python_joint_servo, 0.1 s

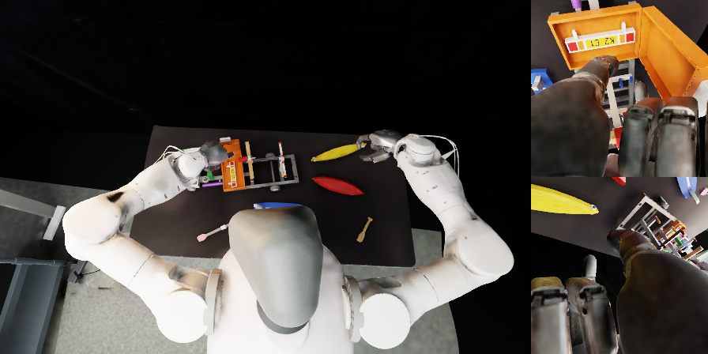R joints 113 -66 -29 82 -81 18 16, 516 -300 222, -6 36 -93, -100 -9 3, 26, tips -43 -80 193, -39 -115 197, -20 -80 98, 0 -81 92, 18 -88 81. L joints 121 -59 -51 102 -117 -7 4, 481 226 169, 28 5 -96, 74 -64 18, 31, tips -43 77 191, -41 122 197, -16 79 100, 3 80 94, 21 85 83. Camera 67 45 1156, 34 1 -94, 4 -100 0
right.servo_j([1.980, -1.154, -0.511, 1.430, -1.419, 0.307, 0.271])
right.gripper.move(0.026)
right.move_thumb(-0.043, -0.080, 0.193)
right.move_index(-0.039, -0.115, 0.197)
right.move_middle(-0.020, -0.080, 0.098)
right.move_ring(0.000, -0.081, 0.092)
right.move_little(0.018, -0.088, 0.081)
left.servo_j([2.119, -1.029, -0.882, 1.774, -2.041, -0.117, 0.066])
left.gripper.move(0.031)
left.move_thumb(-0.043, 0.077, 0.191)
left.move_index(-0.041, 0.122, 0.197)
left.move_middle(-0.016, 0.079, 0.100)
left.move_ring(0.003, 0.080, 0.094)
left.move_little(0.021, 0.085, 0.083)

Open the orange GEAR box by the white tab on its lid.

right.gripper.move(0.029)
right.move_index(-0.039, -0.114, 0.196)
left.servo_j([2.036, -0.966, -0.912, 1.681, -2.145, -0.289, 0.193])
left.gripper.move(0.030)
